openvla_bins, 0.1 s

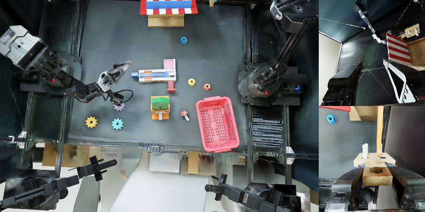R 234 -523 947, -20 15 97, -6 -99 14, 38. L -119 -155 850, 85 -45 -28, 8 -42 90, 43. Camera 1048, 0 -18 -98

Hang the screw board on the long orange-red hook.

126 128 128 128 128 128 87 128 128 128 128 128 128 189
